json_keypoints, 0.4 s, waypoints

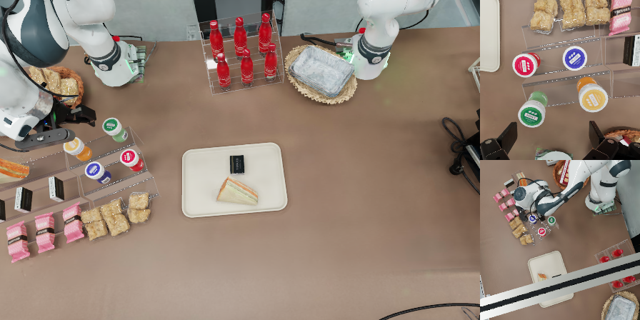R 430 64 326, -20 -1 -98, 19 -98 -3, 89. Camera 859 542 1054, -38 -3 -92, 4 100 -5
{"arm": {"points": [453.4, 64.8, 443.7, 419.2, 117.1, 327.7, 440.3, 10.4, 324.5]}}

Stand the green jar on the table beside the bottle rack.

{"arm": {"points": [397.6, 119.3, 375.3, 347.4, 156.1, 259.2, 391.3, 56.5, 259.6]}}
